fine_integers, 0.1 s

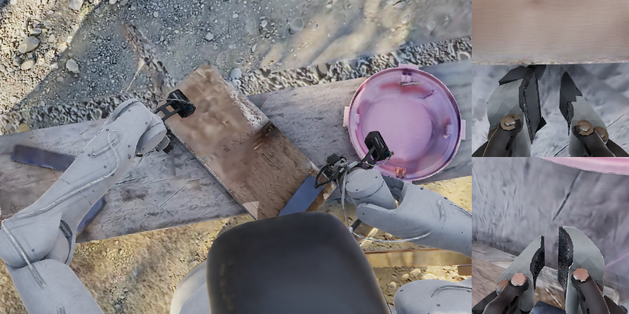R 327 -235 31, 46 9 -88, -78 -44 -45, 11. L 452 184 22, 6 -8 -100, -82 -58 -1, 10. Camera 184 35 1247, 16 -2 -99, -15 -99 0
32719,-23524,3071,-23617,14424,-5111,1059,45169,18354,2246,27513,-14294,1401,1022

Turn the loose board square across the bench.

31639,-23175,2980,-23628,14817,-4530,1044,46714,16972,2432,27546,-14951,1872,999
